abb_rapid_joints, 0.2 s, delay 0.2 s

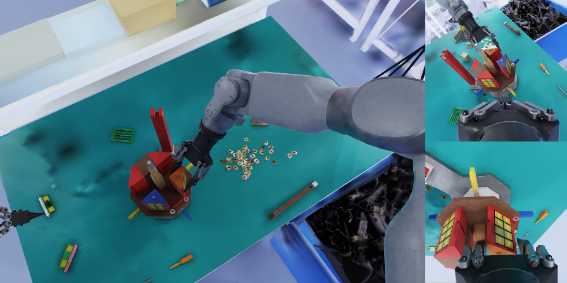R joints -138 -78 72 68 -105 -21 60, 434 70 148, -44 54 -71, -80 -60 4, 54. L joints 10 21 30 -108 -48 -17 63, 346 339 303, 27 -66 -70, -95 -5 -32, 0. Camera 167 11 906, 45 -5 -89, -12 -99 0
T_ROB_R: MoveAbsJ [-138.3,-78.4,71.8,68.3,-105.0,-20.6,60.2], vmax, fine, tool0;
T_ROB_R: g_MoveTo 53.7;
T_ROB_L: MoveAbsJ [9.7,20.8,29.9,-107.8,-48.1,-17.1,63.3], vmax, fine, tool0;
T_ROB_L: g_MoveTo 0.0;

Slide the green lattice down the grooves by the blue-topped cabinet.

T_ROB_R: MoveAbsJ [-136.9,-78.0,72.4,69.1,-104.6,-19.8,60.9], vmax, fine, tool0;
T_ROB_R: g_MoveTo 61.8;
